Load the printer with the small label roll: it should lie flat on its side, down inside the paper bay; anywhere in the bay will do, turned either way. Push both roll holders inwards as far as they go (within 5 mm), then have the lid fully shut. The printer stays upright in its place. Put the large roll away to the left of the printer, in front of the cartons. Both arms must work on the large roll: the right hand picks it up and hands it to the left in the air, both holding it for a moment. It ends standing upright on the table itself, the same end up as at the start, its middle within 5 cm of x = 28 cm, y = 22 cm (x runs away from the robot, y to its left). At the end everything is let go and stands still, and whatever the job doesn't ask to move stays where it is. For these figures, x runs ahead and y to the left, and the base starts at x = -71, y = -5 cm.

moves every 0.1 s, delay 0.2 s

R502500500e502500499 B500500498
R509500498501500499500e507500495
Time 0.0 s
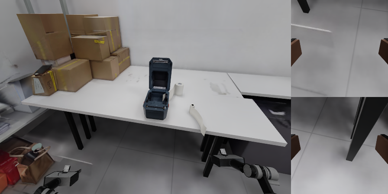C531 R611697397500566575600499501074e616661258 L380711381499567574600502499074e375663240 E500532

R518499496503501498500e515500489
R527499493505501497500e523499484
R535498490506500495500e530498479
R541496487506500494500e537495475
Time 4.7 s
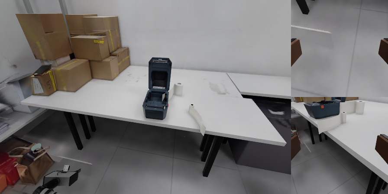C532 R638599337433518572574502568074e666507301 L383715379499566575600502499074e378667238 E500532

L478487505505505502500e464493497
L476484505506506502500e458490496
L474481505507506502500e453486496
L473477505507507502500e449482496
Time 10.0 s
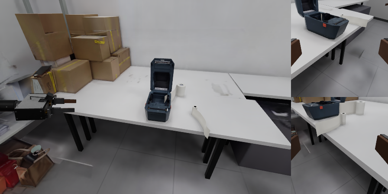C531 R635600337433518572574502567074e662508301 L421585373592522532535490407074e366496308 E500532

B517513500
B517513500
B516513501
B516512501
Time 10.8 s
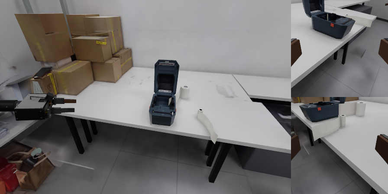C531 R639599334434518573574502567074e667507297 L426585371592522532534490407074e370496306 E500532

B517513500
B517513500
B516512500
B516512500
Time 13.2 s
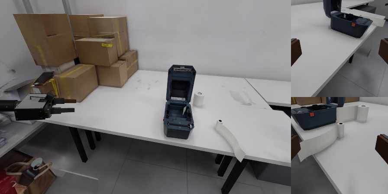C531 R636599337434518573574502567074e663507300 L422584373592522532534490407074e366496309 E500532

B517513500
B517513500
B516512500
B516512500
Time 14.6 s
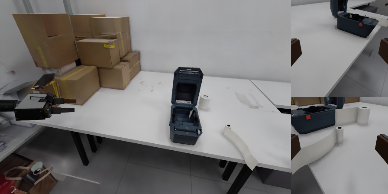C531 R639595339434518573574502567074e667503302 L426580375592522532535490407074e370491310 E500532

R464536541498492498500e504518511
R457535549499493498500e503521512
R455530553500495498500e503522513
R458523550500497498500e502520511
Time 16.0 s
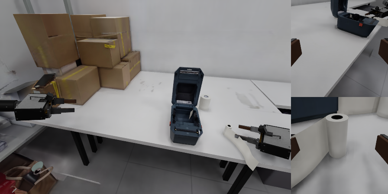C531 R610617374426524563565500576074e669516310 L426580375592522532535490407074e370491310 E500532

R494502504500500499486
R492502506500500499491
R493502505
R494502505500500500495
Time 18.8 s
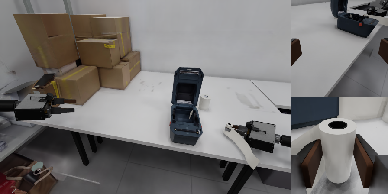C531 R601617381426524563565499576027e663517315 L426580375592522532535490407074e370491310 E500532

hold
hold
R498499501e499498500
R495498505501500497490e497495499
R491496511502500494490e495491498
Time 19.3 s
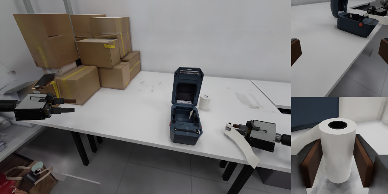C531 R601616381426524563565499576027e663516314 L426580375592522532535490407074e370491310 E500532

R487492515502500493490e493488497
R483490518503500491490e491485495
R479487520504500488490e489482494
R476484519503500487490e488479492
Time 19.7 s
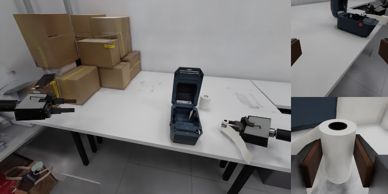C531 R597614386429530564565491576027e661512313 L426580375592522532535490407074e370491310 E500532

R475481518503500486490e486477491
R474478515504499485490e485476489
R473477511503498484490e484476488
R474476507502498484490e484475486
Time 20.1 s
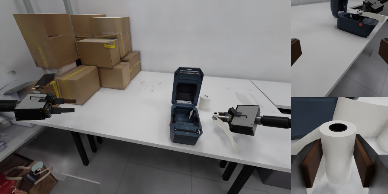C531 R588608394437541566561474575027e655503309 L426580375592522532535490407074e370491310 E500532

R474475502502498484490e483476485
R476476498502498483490e483477484
R478476493501497483490e484478483
R480477489500496484490e485479483
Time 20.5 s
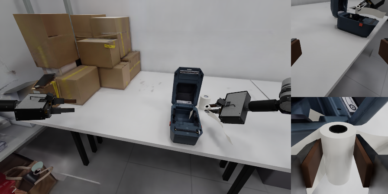C531 R577599396448555565550458575027e649493304 L426580375592522532535490407074e370491310 E500532

R483479488501497485490e486482484
R486482486500497488490e482481484
R488483487501496488490e485484486
R493488487499499490490e490489488
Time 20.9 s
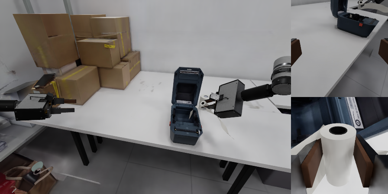C531 R571592392458565564538449577027e644486298 L426580375592522532535490407074e370491310 E500532

R494490490500498493490e493492491
R496495494500498497490e496496495
R499498498e499499499
hold
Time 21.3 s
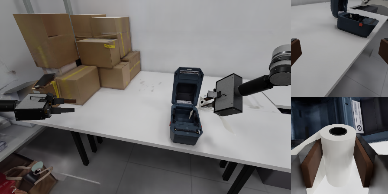C531 R567586386466571562526444579027e639481292 L426580375592522532535490407074e370491310 E500532

hold
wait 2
R499501502500500499490e495499501
R495502506499500497490e493503507
R490503512498501496490e494509515
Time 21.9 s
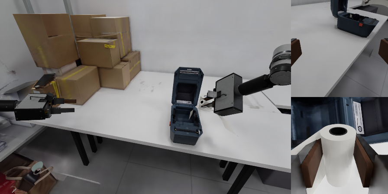C531 R567586386466571562525444579027e638481293 L426580375592522532535490407074e370491310 E500532

R486505516497501495490e494514522
R482506517495500494490e492518527
R480507517493500494490e490522530
R479508515491501494490e489526532
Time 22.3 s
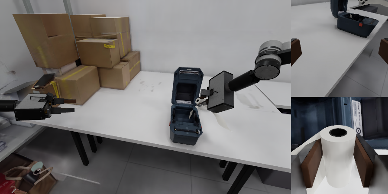C531 R563588392473576559522445581027e635485299 L426580375592522532535490407074e370491310 E500532

R479509511490501495490e489530533
R479510507488501496490e488532532
R482510502486501496490e487533530
R484510497486501497490e488532527
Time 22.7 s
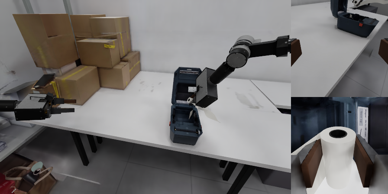C531 R555591397481586548519455587027e631496313 L426580375592522532535490407074e370491310 E500532

R487509494486501499490e489531523
R490508492486500500490e490528520
R492507491487500500490e491524516
R494506492490500500490e493518511
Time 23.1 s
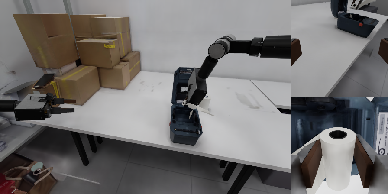C531 R550595396486595529519474595027e626508323 L426580375592522532535490407074e370491310 E500532

R496504495495499500490e496511506
R498501499e499504502
hold
hold
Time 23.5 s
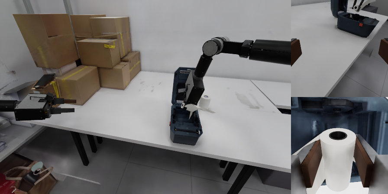C531 R548596393486597517518485597027e623515328 L426580375592522532535490407074e370491310 E500532

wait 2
R501506500500501497490
R502512501500502493490
R500509501500501495490
R500509500499501495490
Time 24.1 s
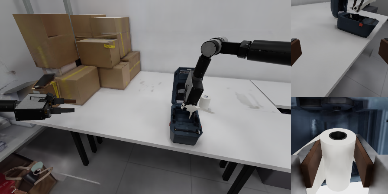C531 R548597393488598517518485597027e622515328 L426580375592522532535490407074e370491310 E500532

R502512501499501493490
R500508501500500495490
R500509501500501496490
R501512501500502494490
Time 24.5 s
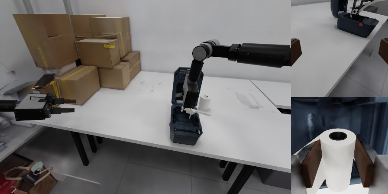C531 R549602393498599517518484597027e615516329 L426580375592522532535490407074e370491310 E500532

R501508501500501496490
R500509500500500497490
R501513500
R500508500
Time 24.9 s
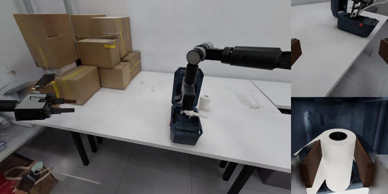C531 R549606394504599517518483597027e610518330 L426580375592522532535490407074e370491310 E500532

R500508500
R500512500
R500509500
R500509500
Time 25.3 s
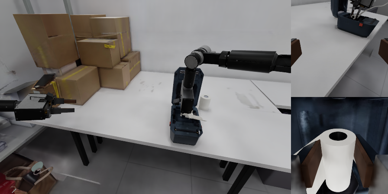C531 R549609394506598517518483597027e609519331 L426580375592522532535490407074e370491310 E500532

R500512500
R500513500
R500511500
R501510500
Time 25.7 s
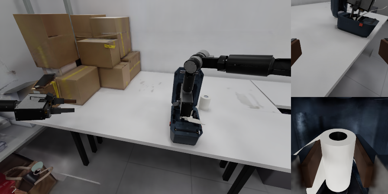C531 R549615394506598517518483597027e609522332 L426580375592522532535490407074e370491310 E500532

R501509500
R500505500500501499514
R500501500500501499508
hold
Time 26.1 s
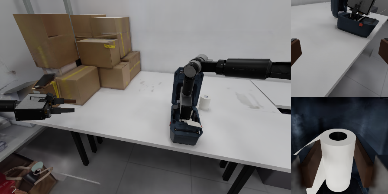C531 R549619394506598517518483597030e609523333 L426580375592522532535490407074e370491310 E500532

hold
hold
hold
hold
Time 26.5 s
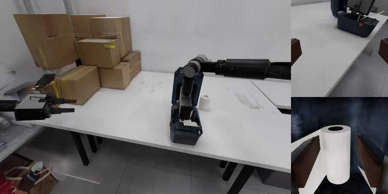C531 R549619394507598517519483597035e609523333 L426580375592522532535490407074e370491310 E500532

R500494500
R500488500
R500491500
R500491500
R500487500500499501500
R500490500
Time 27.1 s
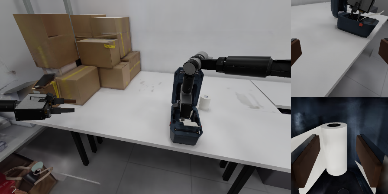C531 R549615394507598516519483597035e609522332 L426580375592522532535490407074e370491310 E500532

R501491500500500503493
R501488500500499506493
R502490500500499505494
R502490499499499506486
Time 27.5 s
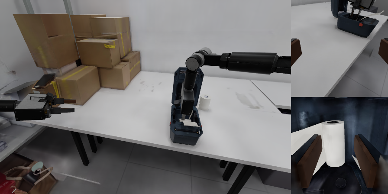C531 R549611394504599516519483597031e611520331 L426580375592522532535490407074e370491310 E500532

R502488499499499509486
R503491499500499506492
R503490499500499506490
R502487499500499509491
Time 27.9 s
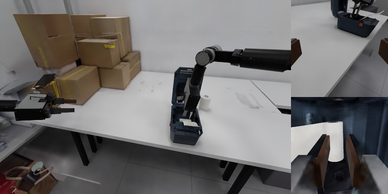C531 R550606393493598516519486597014e620519330 L426580375592522532535490407074e370491310 E500532

R503491500500499507495
R502497500
hold
hold
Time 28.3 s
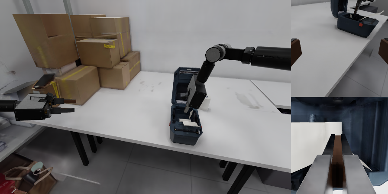C531 R551602393483597516518488597000e627519329 L426580375592522532535490407074e370491310 E500532

hold
R480500505501499503500e492510506
R443501514502498510500e477529516
R438502513502499511500e474533517
R470502505500500505500e487517508
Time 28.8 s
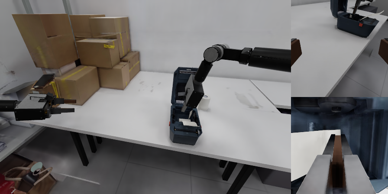C531 R544602395479596517518487598000e626521330 L426580375592522532535490407074e370491310 E500532

R493501500
hold
hold
hold
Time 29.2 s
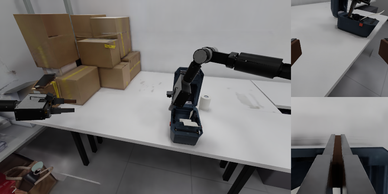C531 R532603398472594517518488598000e620528334 L426580375592522532535490407074e370491310 E500532

R500503500
R500507501
R501508501501500501500
R501507500
R504504499
R505501499
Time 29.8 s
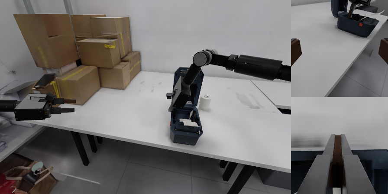C531 R532605398471594518518487597000e621530334 L426580375592522532535490407074e370491310 E500532

R507500499
R509500499
R509500499
R508500499
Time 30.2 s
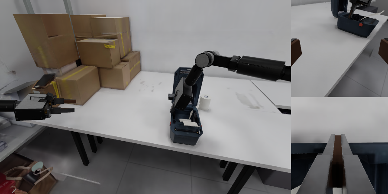C531 R534606397471594518518487597000e623530334 L426580375592522532535490407074e370491310 E500532

R506500499
R506500499
R506500499
R506500499
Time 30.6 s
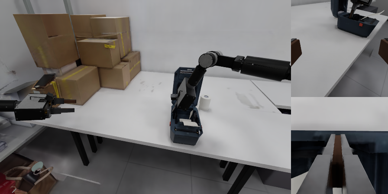C531 R537606397471594518518487597000e626529333 L426580375592522532535490407074e370491310 E500532

R504500500
R502500500
hold
R500497500
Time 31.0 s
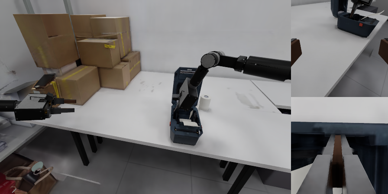C531 R539606396471594518518487597000e628529333 L426580375592522532535490407074e370491310 E500532

R500493501
R498489501
R497487500
R498491500
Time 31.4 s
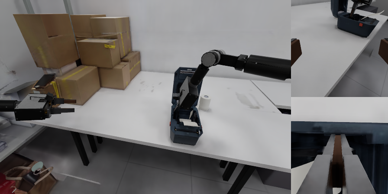C531 R539604396471594518519487597000e628528333 L426580375592522532535490407074e370491310 E500532

R499497501
hold
hold
hold
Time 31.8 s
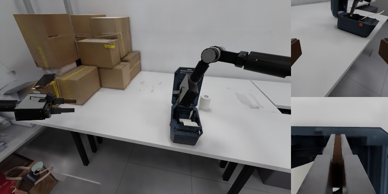C531 R539601397471594518519487597000e627527332 L426580375592522532535490407074e370491310 E500532

R520503496499500494500e504499499
R563507488496501482500e515495495
R592504484495503474500e522492492
R575498487497504480500e519494493
R531497495499502492500e509498497
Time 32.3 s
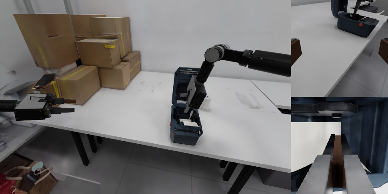C531 R557603393490598514517488598000e630526331 L426580375592522532535490407074e370491310 E500532

R505499500
hold
hold
hold
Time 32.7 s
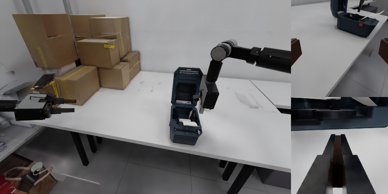C531 R570603391502599512518487598000e634525330 L426580375592522532535490407074e370491310 E500532

R499504500
R498507500
R498508500
R497509501
R497506501
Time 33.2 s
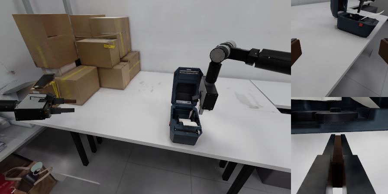C531 R570604391502599512518487598000e634526330 L426580375592522532535490407074e370491310 E500532

R496503501
R494501501
R492500501
R491500502
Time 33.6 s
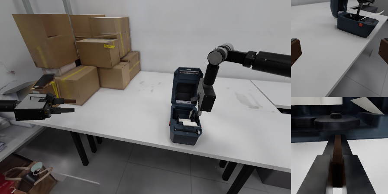C531 R568606391502599512518487598000e633527331 L426580375592522532535490407074e370491310 E500532

R490500502
R491500501
R491500501
R495500501
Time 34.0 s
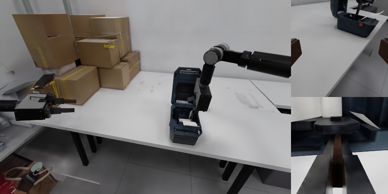C531 R564606392503599512518487598000e629527332 L426580375592522532535490407074e370491310 E500532

hold
R500495500
R501491500
R503488500500500501507
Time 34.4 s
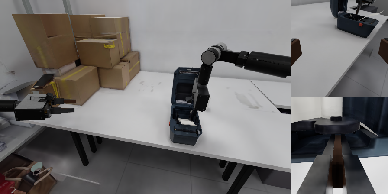C531 R563606392503599512518487598000e627527333 L426580375592522532535490407074e370491310 E500532

R504487499500500501507
R505489498500500500526
R505492497500500500524
R506494497500500500531
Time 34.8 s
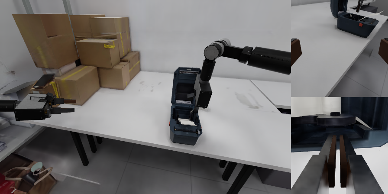C531 R564601392502599512518488598011e629525331 L426580375592522532535490407074e370491310 E500532

R507494497500500500523
R507494497500500500530
R506494497500500500523
R503496498500500500508
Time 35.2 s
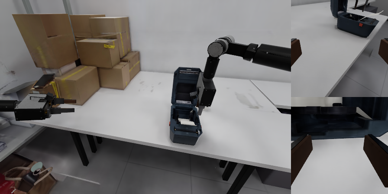C531 R566599390502599512518488598058e631523330 L426580375592522532535490407074e370491310 E500532

hold
hold
hold
R503501498497500504500e508505500
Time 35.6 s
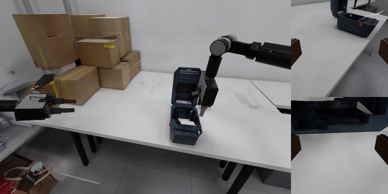C531 R567598389502599512518488598073e632522330 L426580375592522532535490407074e370491310 E500532

R509500491491500513500e529517499
R518495486485500524500e551530495
R527486487484500532500e564539489
R535478492488501533500e564540482
R537476496493502529500e554533479
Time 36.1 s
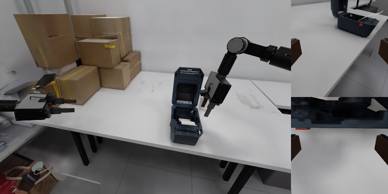C531 R572595385476597496517508598073e647531328 L426580375592522532535490407074e370491310 E500532

R527483498497502518500e534521484
R512494500499501507500e513508494
R503499500
hold
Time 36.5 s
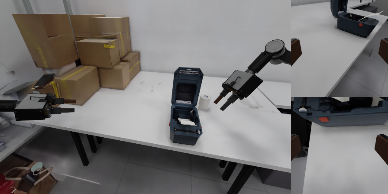C531 R584587383445583488513522597073e666543321 L426580375592522532535490407074e370491310 E500532

hold
hold
R494492524506502504500e494502505
R485474575518508513500e482507513
R486462607526512518500e474511518
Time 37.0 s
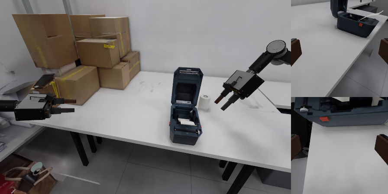C531 R584586385443581490513521597073e666543322 L426580375592522532535490407074e370491310 E500532

R496470584520510514500e479510515
R500488533507505506500e491505506
R499498505
hold
